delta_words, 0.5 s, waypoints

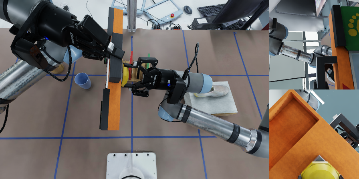R -27 398 198, -97 -23 -1, 17 -74 65, 68. L -35 272 188, 90 30 -31, -28 95 10, 15. Camera 820, 2 94 35, 100 -2 0

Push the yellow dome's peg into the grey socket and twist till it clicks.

R left 3 tipnear 32 ccw 8 close 40 L right 0 close 15
